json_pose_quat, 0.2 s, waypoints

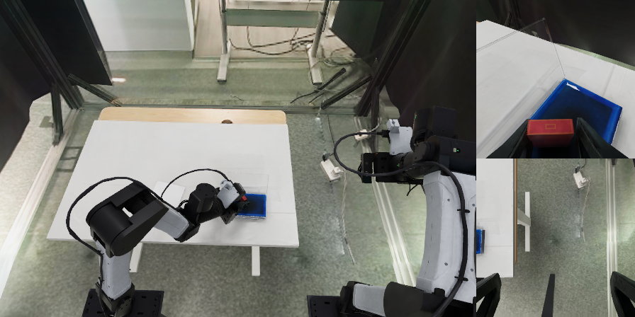R 274 -349 305, 45 1 -90, 1 -100 -1, 98. L 318 -14 48, 51 -76 -40, -83 -56 -1, 40. Camera -109 -2 903, 57 1 -82, 3 -100 1
{"right": {"position": [0.274, -0.349, 0.305], "rotation": [0.005, -0.973, -0.003, -0.229], "gripper": 0.098}, "left": {"position": [0.318, -0.014, 0.048], "rotation": [0.254, 0.739, -0.394, 0.483], "gripper": 0.040}}

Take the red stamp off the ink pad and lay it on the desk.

{"left": {"position": [0.319, -0.013, 0.047], "rotation": [0.252, 0.744, -0.386, 0.484], "gripper": 0.033}}
